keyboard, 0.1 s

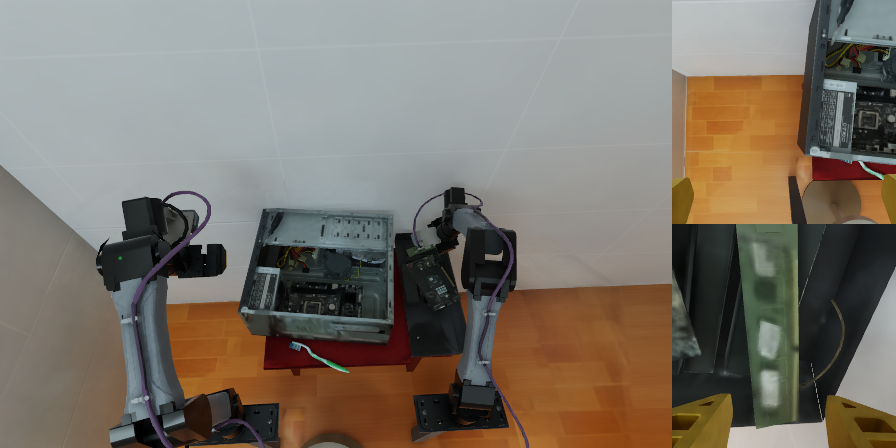R 308 1026 634, -8 96 27, -28 -28 92, 41. L -310 680 377, 0 88 48, 100 -2 4, 93. Camera 1108, -1 82 57, 100 2 0

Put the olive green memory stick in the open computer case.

R> f4 w1
